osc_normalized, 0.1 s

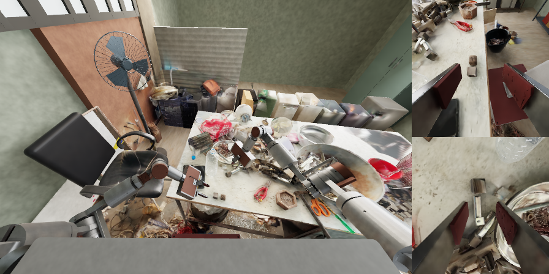R 566 -191 95, -7 26 -96, 87 48 6, 37. L 376 0 133, -13 -76 -64, -98 18 -1, 54. Base. Camera 62 0 863, 71 0 -70, 1 -100 0

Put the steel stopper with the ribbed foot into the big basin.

[0.005, 0.000, 0.002, 0.000, 0.000, 0.000, 0.12, 0.000, 0.000, 0.000, 0.000, 0.000, 0.000, -0.31, 0.000, 0.000, 0.000]
